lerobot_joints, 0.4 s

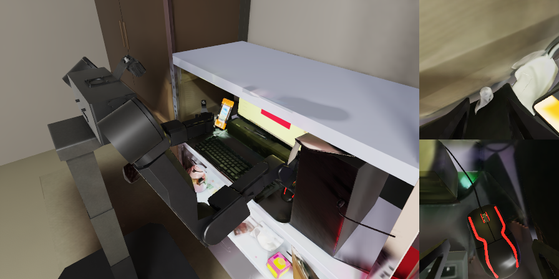R joints -22 17 5 -81 -14 -5 62, 548 -312 61, 64 -8 -76, -6 -100 5, 100. L joints 34 6 -2 56 -5 67 -36, 553 310 49, 39 72 -57, 88 -48 -1, 45. Camera -132 -692 751, 49 67 -56, 81 -59 0
{"right_j1.pos": -22.2, "right_j2.pos": 17.1, "right_j3.pos": 5.3, "right_j4.pos": -81.2, "right_j5.pos": -13.9, "right_j6.pos": -4.9, "right_j7.pos": 62.3, "right_grip.pos": 100, "left_j1.pos": 33.9, "left_j2.pos": 6.1, "left_j3.pos": -2.4, "left_j4.pos": 55.7, "left_j5.pos": -4.5, "left_j6.pos": 67.0, "left_j7.pos": -35.6, "left_grip.pos": 45}

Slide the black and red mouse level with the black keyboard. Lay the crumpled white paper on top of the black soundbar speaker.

{"right_j1.pos": -22.9, "right_j2.pos": 19.6, "right_j3.pos": 4.5, "right_j4.pos": -75.6, "right_j5.pos": -20.8, "right_j6.pos": 3.4, "right_j7.pos": 57.6, "right_grip.pos": 91, "left_j1.pos": 35.7, "left_j2.pos": 6.5, "left_j3.pos": 1.7, "left_j4.pos": 50.1, "left_j5.pos": 2.1, "left_j6.pos": 65.2, "left_j7.pos": -25.6, "left_grip.pos": 45}
